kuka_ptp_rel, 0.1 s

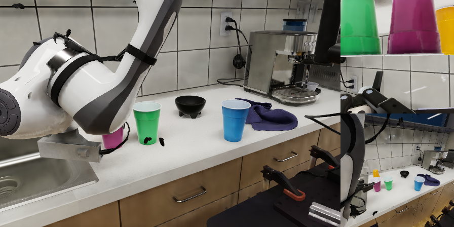R joints 47 45 10 -97 -78 95 140, 539 367 143, 71 -63 -32, 66 75 -1, 87. Camera -131 572 385, 79 -50 -35, -54 -84 0

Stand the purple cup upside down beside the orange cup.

PTP_REL {A1 -0.30, A2 1.22, A3 -0.48, A4 0.49, A5 -0.54, A6 0.67, A7 0.56}
